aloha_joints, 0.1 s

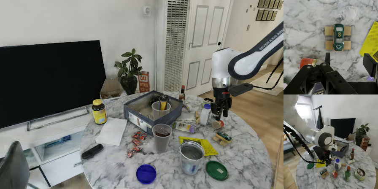R joints -80 27 62 -140 -33 134 24, 400 -105 138, -23 7 -97, 26 97 1, 60. Camera 263 606 579, 65 -62 -44, -70 -71 -3
[-1.402, 0.464, 1.084, -2.437, -0.583, 2.334, 0.412, 0.67]

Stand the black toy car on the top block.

[-1.440, 0.433, 1.122, -2.451, -0.545, 2.303, 0.368, 0.68]
